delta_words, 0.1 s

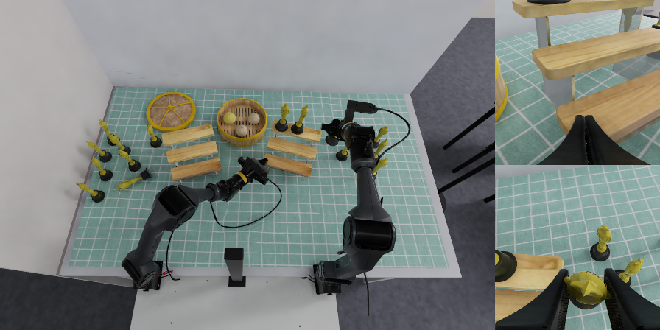R 334 760 543, 14 71 69, 98 -1 -18, 28. L 88 952 504, 68 26 68, 71 0 -71, 0. Camera 1022, 2 89 46, 100 -2 0

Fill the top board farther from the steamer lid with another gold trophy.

R left 46 up 6 away 14 tipnear 2 ccw 6 tipleft 1 close 7 L left 6 down 28 near 7 tipnear 3 tipleft 3
